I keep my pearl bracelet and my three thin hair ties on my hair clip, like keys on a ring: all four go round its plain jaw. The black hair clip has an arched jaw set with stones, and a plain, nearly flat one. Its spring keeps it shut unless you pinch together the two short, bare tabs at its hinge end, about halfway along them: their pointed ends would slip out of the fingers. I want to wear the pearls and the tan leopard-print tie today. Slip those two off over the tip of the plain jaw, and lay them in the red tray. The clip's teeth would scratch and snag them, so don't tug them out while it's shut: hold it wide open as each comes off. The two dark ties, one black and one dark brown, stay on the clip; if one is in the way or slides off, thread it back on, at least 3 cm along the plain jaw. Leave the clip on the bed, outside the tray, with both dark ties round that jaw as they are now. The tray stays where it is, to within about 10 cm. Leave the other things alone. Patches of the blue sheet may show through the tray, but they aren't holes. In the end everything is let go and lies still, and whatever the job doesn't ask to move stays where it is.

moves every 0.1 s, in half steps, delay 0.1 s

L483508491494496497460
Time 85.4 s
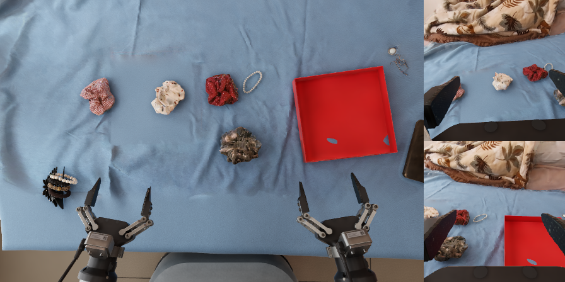C586 R550650244484527595598499517101e575625081 L451654241516531594599501483100e411618084

L464518483489492496460
L434532470479488492460
L414540460473484489463
L397544453470480488474
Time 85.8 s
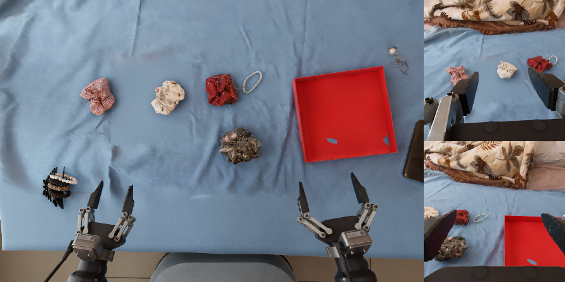C586 R550650244484527595598499517101e575625081 L442659237512541590599494490054e411615081

L389546450468478488486
L385546449468478488500
L385548449470478487500
L383548449468478488500e470472497
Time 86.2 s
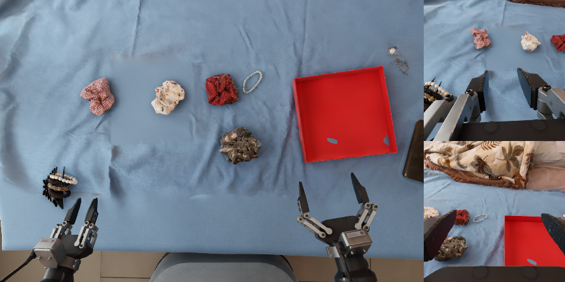C586 R550650244484527595598499517101e575625081 L422669227505560580598483507035e410610076

L384552447466478488500e454470506
L383548449467480490500
L381552448468478488500
L386552457468478488500e432466530
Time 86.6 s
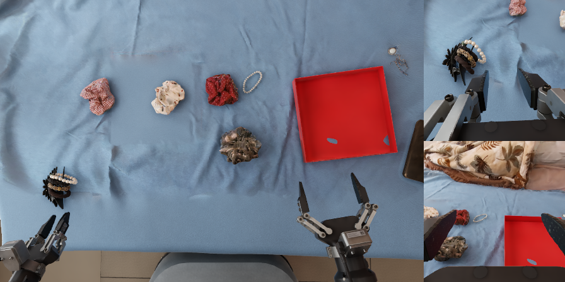C586 R550650244484527595598499517101e575625081 L401680215502578563594476526035e403606078

L392552467469478490500e396440547
L430552483480490498500
L463552502492498501500
L495532505e474488522
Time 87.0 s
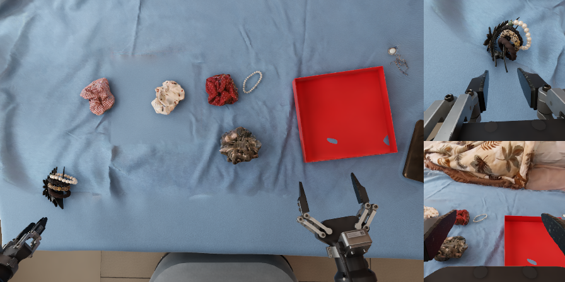C586 R550650244484527595598499517101e575625081 L384689211500587550589477540035e391599084

L495512503e478482510
L498504498
L501504496
hold
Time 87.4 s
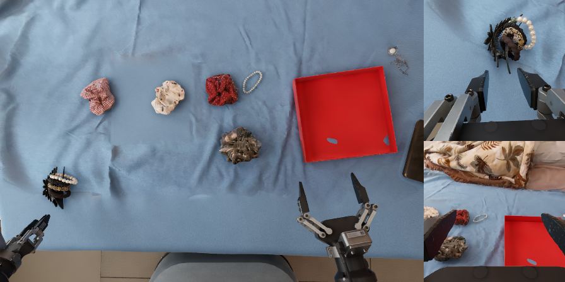C586 R550650244484527595598499517101e575625081 L384692212501587549589476540035e387598088

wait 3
L501518508490498490500
L501534518479498480500
L494544533479498482500e433488594
L494554533480498484500e431478601
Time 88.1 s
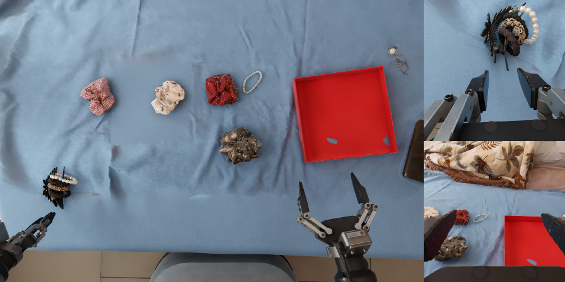C586 R550650244484527595598499517101e575625081 L385696213509591541586472543035e383599095

L498556522487500492500
L497548518
L506536511e480488535
L506526511e473474536
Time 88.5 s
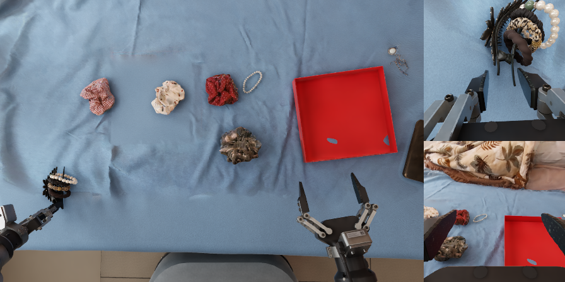C586 R550650244484527595598499517101e575625081 L385706218514593535584470546035e375598108

L499514504500502500489
L502506500500500500489
L500500502500500500487e478466522
L502498502500500500493e472454530
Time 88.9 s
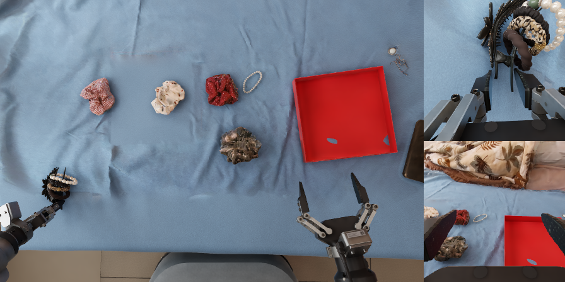C586 R550650244484527595598499517101e575625081 L386709219514593535584470546026e372594112

L498498498500502502476
L503502494500502500479
L502500500500500498483e487474518
L500498502500500498484e484470522
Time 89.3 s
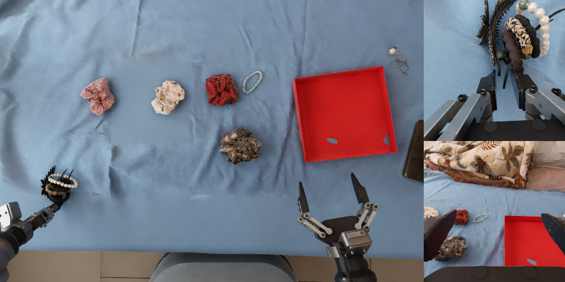C586 R550650244484527595598499517101e575625081 L386709219514593535584470545017e369590115

L496498501500500502484
hold
hold
hold
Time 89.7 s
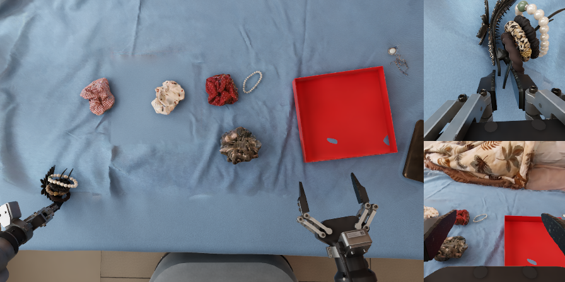C586 R550650244484527595598499517101e575625081 L386708219514593535584470546017e368587117

hold
hold
hold
hold
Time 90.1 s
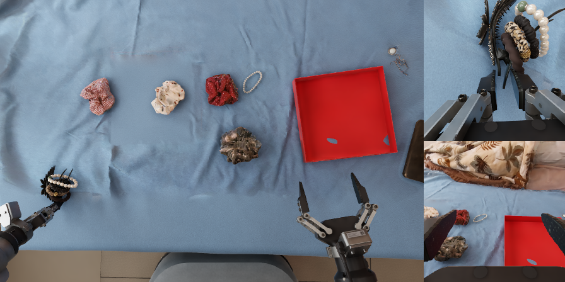C586 R550650244484527595598499517101e575625081 L386708219514593535584470546017e367586117

R488502500496496497460 L502478500506520487490
R476506498495490495460 L504456501515540474490
R458504499493482493460e551498523 L486454498517546473490e473428550
R447508499490478490460e559502533 L492462497515546470490e482464554
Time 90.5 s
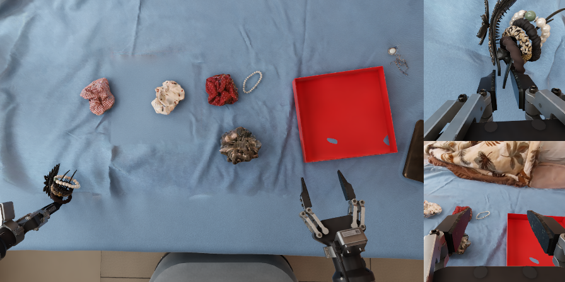C586 R547651243480531593598497522066e577625083 L389702220534586538586455526017e365581120

R433508500486472489460 L520470504510538475490
R423510498486470487470 L549472521510530479490
R423508498486468485486 L589476536512526480490
R419510498484466487500 L602486541511522484490e512552526
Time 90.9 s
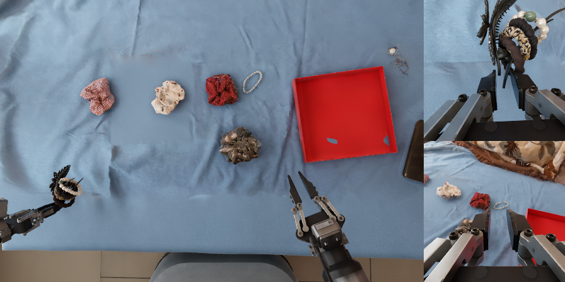C586 R534655242466543584591493540021e588626092 L397695221558575531580440498017e364581127

R421508500484468487500 L614490543511520484490e514552533
R421508500486468485500 L615490539509522483490
R421510500486466485500e600480644 L617490537509524483490
R423514500484468485500e662416710 L612488542509522483490
